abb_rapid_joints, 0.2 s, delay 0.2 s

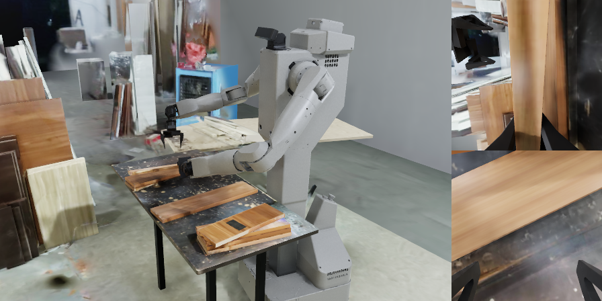R joints -2 -60 10 82 -4 -3 77, 500 -489 129, 10 52 -85, 98 -19 -1, 89. L joints 51 22 -89 -76 -45 -27 -6, 513 -212 112, 0 -95 -31, -1 31 -95, 17. Camera 965 1701 912, -32 -88 -34, -94 34 0
T_ROB_R: MoveAbsJ [-2.4,-60.4,9.6,82.1,-4.1,-2.5,77.0], vmax, fine, tool0;
T_ROB_R: g_MoveTo 89.3;
T_ROB_L: MoveAbsJ [50.8,22.4,-89.5,-76.3,-44.8,-27.4,-6.0], vmax, fine, tool0;
T_ROB_L: g_MoveTo 17.4;

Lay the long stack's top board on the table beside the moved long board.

T_ROB_L: MoveAbsJ [48.3,32.4,-89.1,-91.7,-42.7,-13.3,4.6], vmax, fine, tool0;
T_ROB_L: g_MoveTo 0.2;
